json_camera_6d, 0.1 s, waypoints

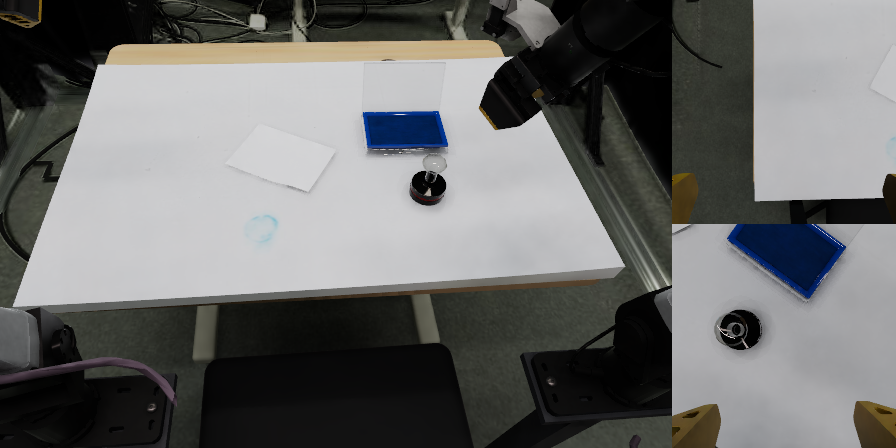R 218 -151 586, -29 28 91, 75 -52 40, 68. L -337 -190 430, -5 17 99, 100 -5 6, 94. Camera 549, 4 -60 -80
{"right": {"position": [0.218, -0.151, 0.586], "rotation": [-0.588, -0.806, 0.062, 0.755, -0.520, 0.401], "gripper": 0.068}, "left": {"position": [-0.337, -0.190, 0.430], "rotation": [-0.060, -0.985, 0.163, 0.997, -0.052, 0.057], "gripper": 0.094}}

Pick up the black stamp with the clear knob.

{"right": {"position": [0.185, -0.134, 0.607], "rotation": [-0.685, -0.729, 0.006, 0.644, -0.601, 0.474], "gripper": 0.061}, "left": {"position": [-0.337, -0.190, 0.430], "rotation": [-0.060, -0.985, 0.162, 0.997, -0.052, 0.057], "gripper": 0.094}}
